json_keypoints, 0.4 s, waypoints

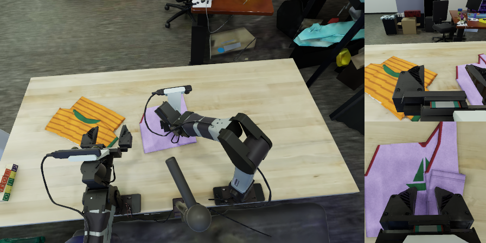R 345 -5 30, 58 9 -81, 12 -99 -2, 40. L 264 243 166, 100 -2 -4, -2 -100 -2, 93. Camera -112 -20 851, 48 -3 -87, -8 -100 -1
{"right": {"points": [275.4, -16.0, 126.9, 341.7, 24.5, 30.7, 348.8, -35.2, 29.2]}, "left": {"points": [144.0, 245.5, 171.0, 262.6, 186.5, 164.8, 265.1, 299.4, 167.4]}}

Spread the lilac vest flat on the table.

{"right": {"points": [268.7, -24.0, 122.8, 331.4, 12.4, 22.6, 338.4, -46.7, 23.2]}, "left": {"points": [144.0, 245.4, 171.1, 262.6, 186.4, 165.0, 265.1, 299.4, 167.5]}}
